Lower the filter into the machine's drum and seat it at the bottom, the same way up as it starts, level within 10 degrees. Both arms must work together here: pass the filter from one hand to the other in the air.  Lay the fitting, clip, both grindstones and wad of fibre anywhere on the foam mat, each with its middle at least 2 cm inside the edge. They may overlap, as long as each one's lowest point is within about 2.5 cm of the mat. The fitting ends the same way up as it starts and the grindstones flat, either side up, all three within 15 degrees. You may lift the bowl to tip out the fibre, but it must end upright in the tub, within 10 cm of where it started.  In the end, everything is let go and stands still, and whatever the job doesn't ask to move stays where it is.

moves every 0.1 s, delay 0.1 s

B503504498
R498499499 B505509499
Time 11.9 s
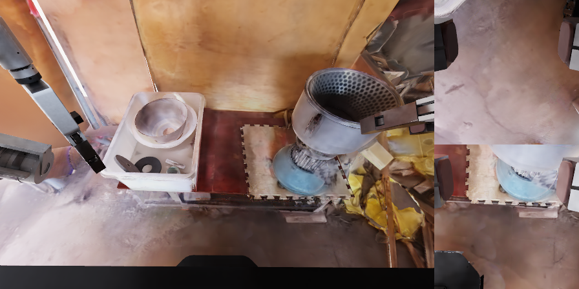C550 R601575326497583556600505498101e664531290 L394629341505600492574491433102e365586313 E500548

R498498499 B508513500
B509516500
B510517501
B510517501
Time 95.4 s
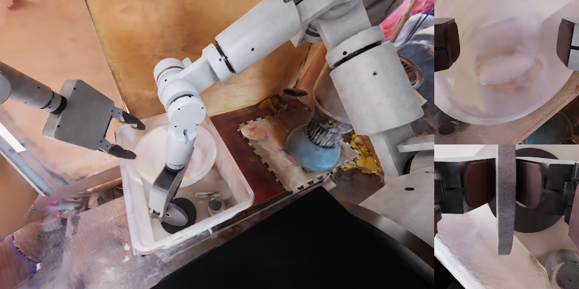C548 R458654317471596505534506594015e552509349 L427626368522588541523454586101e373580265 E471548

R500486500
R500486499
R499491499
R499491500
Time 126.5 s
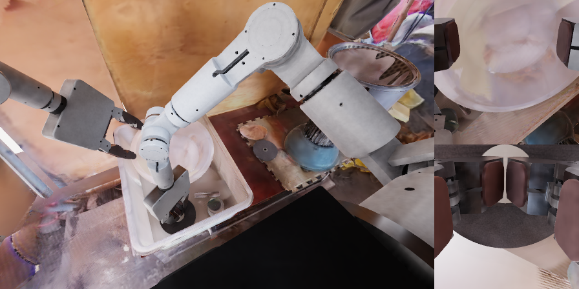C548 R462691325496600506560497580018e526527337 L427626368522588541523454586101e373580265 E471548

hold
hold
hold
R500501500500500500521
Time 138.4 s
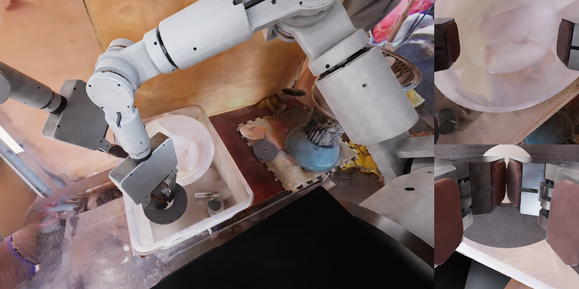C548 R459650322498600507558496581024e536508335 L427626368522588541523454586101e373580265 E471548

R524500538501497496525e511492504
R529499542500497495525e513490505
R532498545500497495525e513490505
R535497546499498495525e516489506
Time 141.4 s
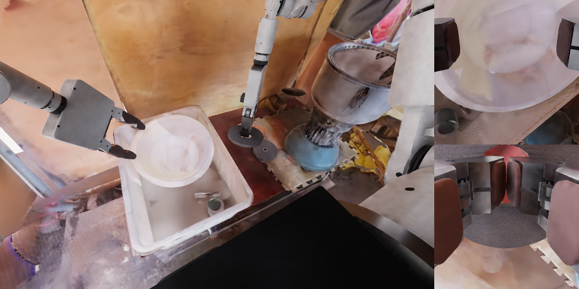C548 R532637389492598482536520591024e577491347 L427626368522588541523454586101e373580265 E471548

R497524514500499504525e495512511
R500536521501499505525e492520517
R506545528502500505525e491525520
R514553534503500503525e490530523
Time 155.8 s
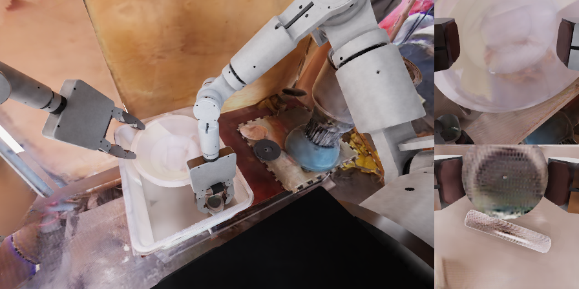C548 R501679331504600491408500461064e556514355 L427626368522588541523454586101e373580265 E471548

R499486502
R499489502
R498489502
R499487501
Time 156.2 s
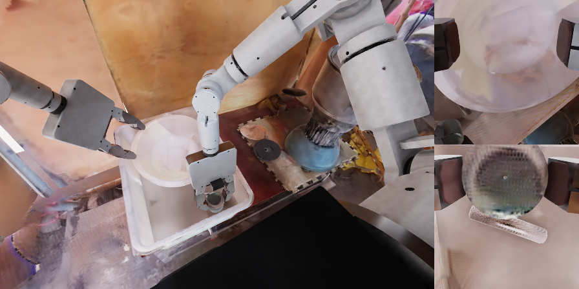C548 R501673331504600491408500461064e559511354 L427626368522588541523454586101e373580265 E471548

R499486502
R499486502e510498503
R499486502e510499504
R497486501
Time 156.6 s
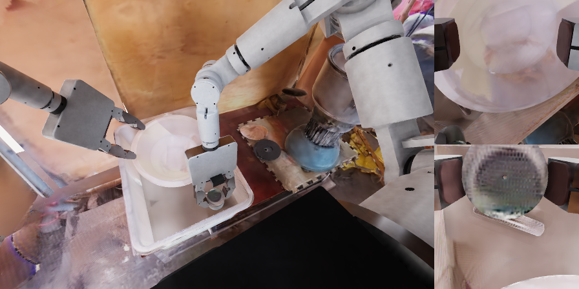C548 R501667332504600491408500461064e561508354 L427626368522588541523454586101e373580265 E471548

R498488501
R499488501
R500487500
R500486499
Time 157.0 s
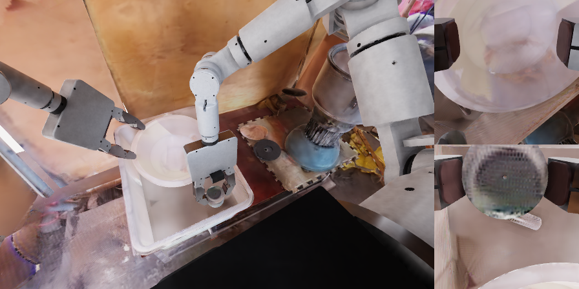C548 R501662332504599491408500461064e564507354 L427626368522588541523454586101e373580265 E471548

R500486499e509498502
R500486499e509499503
R500487499
R500486500
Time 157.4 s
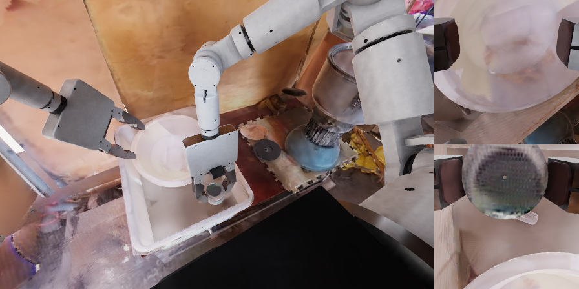C548 R501656331504600491408500461064e567505354 L427626368522588541523454586101e373580265 E471548

R499486499
R499492500
R500498500
hold
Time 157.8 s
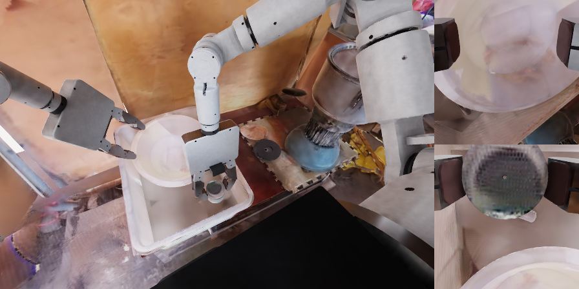C548 R501652331504600491408500461064e569503353 L427626368522588541523454586101e373580265 E471548

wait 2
R501493520503498501500e506494497
R505471569512494502500e519477488
R513442617522491502500e533462476
R523420632526491501500e540457469
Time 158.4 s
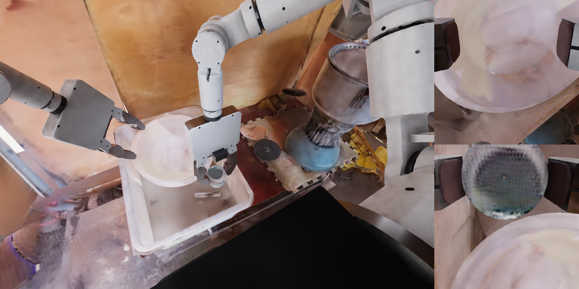C548 R503643351502600503411504454064e574497349 L427626368522588541523454586101e373580265 E471548

R530416613523493500500e539464469
R524439570514496499500e527477478
R510474528505499500500e510491490
R501496505
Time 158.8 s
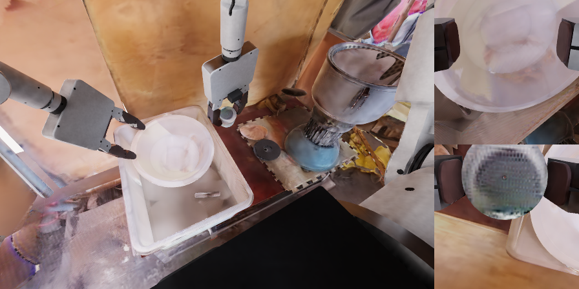C548 R513614391501595531416517449064e587484339 L427626368522588541523454586101e373580265 E471548

hold
hold
hold
R501502504501500499500e498500499
R503508515503500499500e495501501
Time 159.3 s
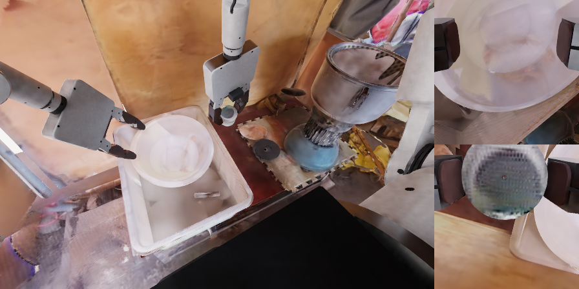C548 R513614392501595531416518449064e587484339 L427626368522588541523454586101e373580265 E471548

R506515529505500499500e493503503
R511522541507501498500e488505506
R516528551509500497500e484508508
R520533557510498495500e481510509
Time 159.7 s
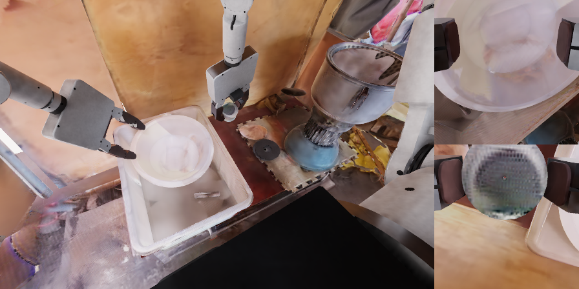C548 R516621407503592540416524451064e583486340 L427626368522588541523454586101e373580265 E471548

R524537561511496494500e478512510
R527541560511493494500e477514511
R528542556510491493500e477516511
R530545548507488492500e475519512
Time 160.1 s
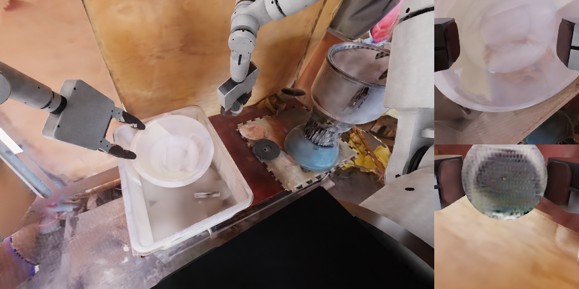C548 R526637434506583555423539449064e574491345 L427626368522588541523454586101e373580265 E471548

R532550535504486492500e475520512
R535554522502485491500e474522511
R537558508498483491500e474524511
R540561490494482490500e476525510
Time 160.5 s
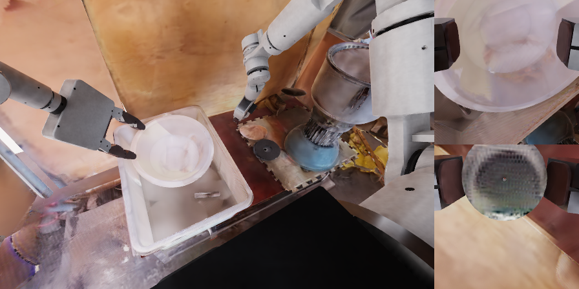C548 R539659447502579561442550436064e563500350 L427626368522588541523454586101e373580265 E471548

R546561475490483490500e477526510
R550560460486484490500e479526509
R557555450485487491500e480526507
R562549440483489491500e482526507
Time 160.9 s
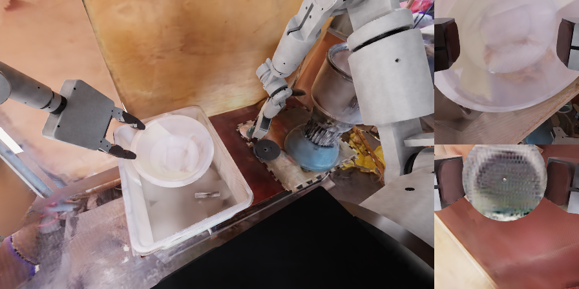C548 R558685434499588547467544416064e554511354 L427626368522588541523454586101e373580265 E471548

R564538435482491490500e485524506
R561528433482493491500e487521504
R556518435483494492500e489519503
R550510442485497493500e490517502
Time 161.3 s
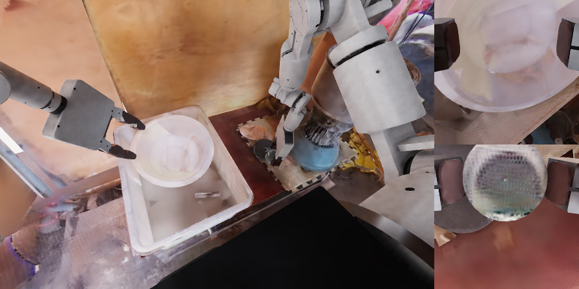C548 R583700406506597522484522404064e547520356 L427626368522588541523454586101e373580265 E471548

R541504452487498495500e492514502
R531500466491499496500e495510501
R518500480495500497500e497505500
R506500493e499502500
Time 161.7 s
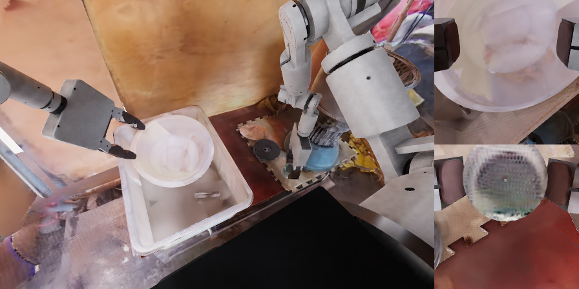C548 R599702387513599505488507401064e544525357 L427626368522588541523454586101e373580265 E471548

hold
hold
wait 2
R500506500
R500512500
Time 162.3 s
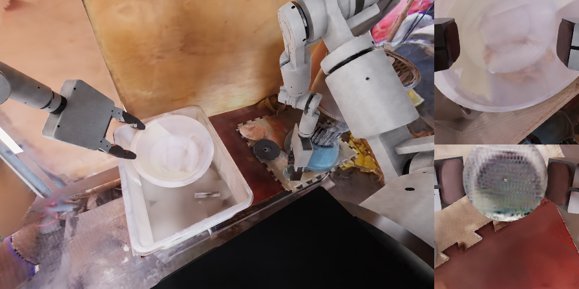C548 R600702386514599504488506401064e544526357 L427626368522588541523454586101e373580265 E471548

R500514500
R499514500
R500514499
R500514499
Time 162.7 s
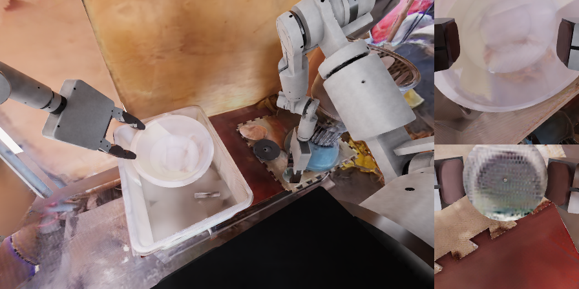C548 R601708385514599504487506401064e545531359 L427626368522588541523454586101e373580265 E471548

R500514499
R500508500
R500507499
R500508500
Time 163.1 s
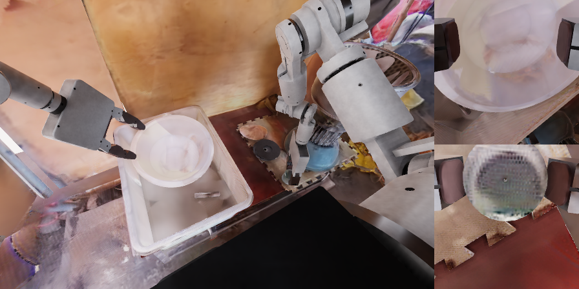C548 R601712385514599504487506401064e546534360 L427626368522588541523454586101e373580265 E471548

R500505500500500500539e506502504
R500502500500500500539e505499502
R499501500500500501512
hold
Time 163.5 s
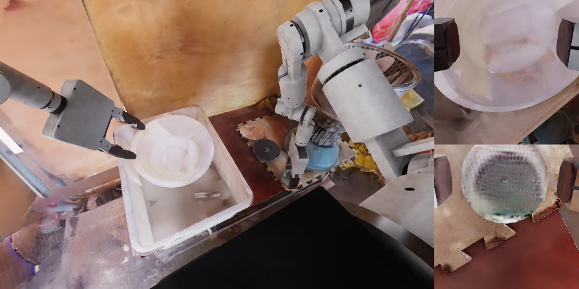C548 R601714385514599504487506401101e547535362 L427626368522588541523454586101e373580265 E471548

hold
hold
R500494500
R499488499
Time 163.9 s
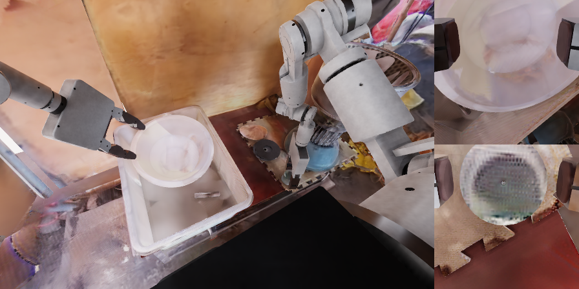C548 R601714385514599504487506401101e548535362 L427626368522588541523454586101e373580265 E471548

R498486500
R499486501
R499486501
R499490501
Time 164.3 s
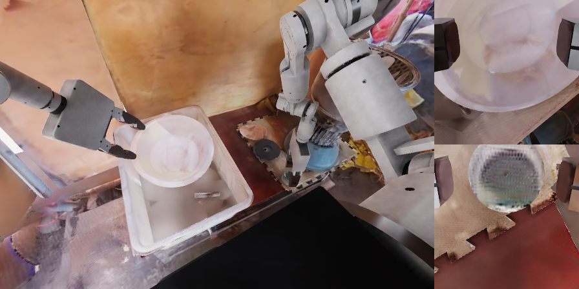C548 R600709385513599504488506401101e547530360 L427626368522588541523454586101e373580265 E471548

R499490501
R499487500
R499486500
R499486501
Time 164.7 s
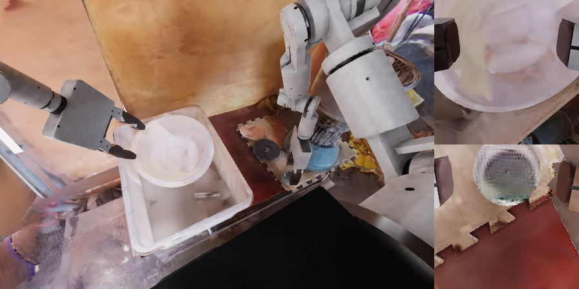C548 R599704385513599504488506401101e545526357 L427626368522588541523454586101e373580265 E471548

R499486501e491493491
R499486501e491494491
R500490501
R500496501
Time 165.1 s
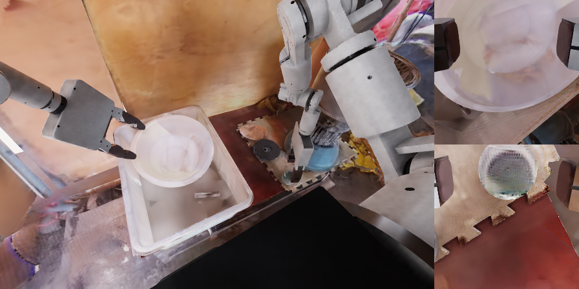C548 R599698385513599504488506401101e543523355 L427626368522588541523454586101e373580265 E471548

hold
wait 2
R499499500e499500499
R497499500e498499498
R494498502501502501500e499497498
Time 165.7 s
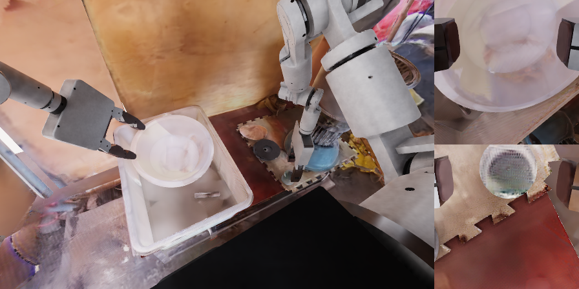C548 R599697385513599504488506401101e542523354 L427626368522588541523454586101e373580265 E471548

R489497503501504502500e500495497
R486496503501504502500e499494496
R482494504501504503500e499493495
R479493505501506504500e499492495
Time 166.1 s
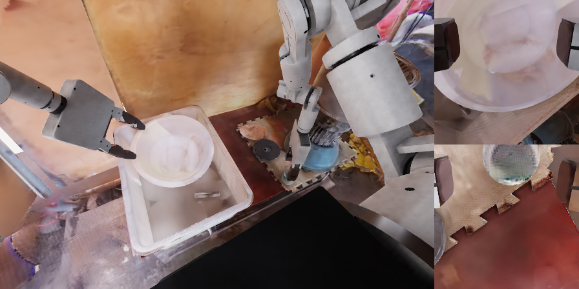C548 R594696386511599505482507402101e542521353 L427626368522588541523454586101e373580265 E471548

R477492506501507504500e499491494
R475491506501507504500e499489493
R472489506501508505500e499488492
R469487505501509505500e499487490
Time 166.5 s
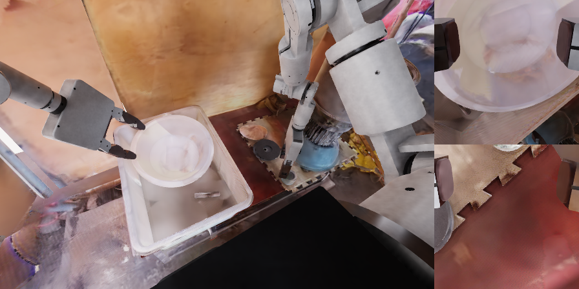C548 R584692388506600505470506405101e542516350 L427626368522588541523454586101e373580265 E471548

R468486506501509505500e499486489
R466484505501510506500e499485489
R465483505501511506500e499485488
R464481505500511506500e499484487
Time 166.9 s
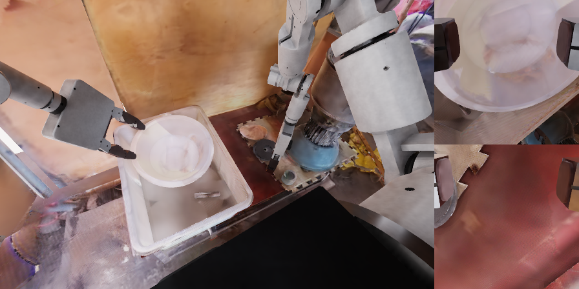C548 R570686390498600506455505411101e541510345 L427626368522588541523454586101e373580265 E471548

R463479503499511506500e500484486
R463478503500512506500e500483485
R463476502500512506500e500483483
R463475500499512506500e500483483
